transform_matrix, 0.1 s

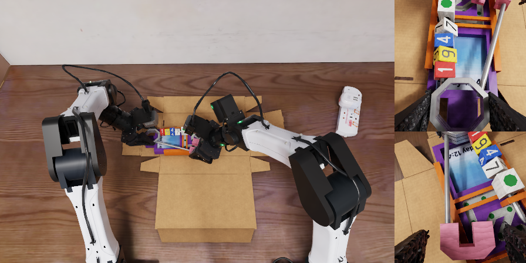R 370 51 58, 16 62 -77, 95 -30 -6, 72. L 412 195 47, -5 -67 -74, -100 -3 9, 52. Camera -13 41 818, 50 1 -87, 0 -100 -1
right matrix: 0.268 0.951 0.155 0.370 0.719 -0.304 0.625 0.051 0.641 -0.055 -0.765 0.058; gripper: 0.072
left matrix: 0.080 -0.996 -0.050 0.412 -0.746 -0.026 -0.666 0.195 0.661 0.090 -0.744 0.047; gripper: 0.052

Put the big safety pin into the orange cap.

right matrix: 0.279 0.948 0.154 0.372 0.723 -0.313 0.616 0.052 0.632 -0.061 -0.773 0.054; gripper: 0.073
left matrix: 0.081 -0.996 -0.050 0.412 -0.747 -0.027 -0.665 0.195 0.660 0.091 -0.745 0.047; gripper: 0.011
